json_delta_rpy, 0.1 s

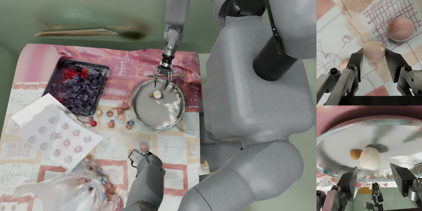R 244 -203 55, 24 73 -64, -97 22 -12, 56. L 334 192 29, 15 -14 -98, -58 -81 3, 34. Camera 261 208 1064, 0 -29 -96, -100 1 0

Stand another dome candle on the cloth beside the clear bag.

{"right": {"grip": 0.65}, "left": {"position": {"x": 0.9, "y": 0.1, "z": -2.4}, "rotation": {"roll": 0.5, "pitch": -0.5, "yaw": 0.0}, "grip": 0.00}}
